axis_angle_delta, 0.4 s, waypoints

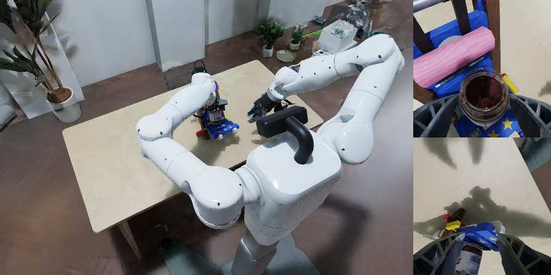R 414 -181 162, 23 44 -87, -81 58 8, 36. L 531 -65 144, 27 -37 -89, -51 -84 20, 55. Camera -277 364 1099, 56 -27 -78, -43 -90 0

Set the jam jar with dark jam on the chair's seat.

right position: 0.0 0.0 0.0; rotation: 0.05 0.49 -0.87 0.1; gripper: 3.6
left position: -0.3 0.0 -0.7; rotation: 0.48 0.37 -0.79 0.4; gripper: 1.4
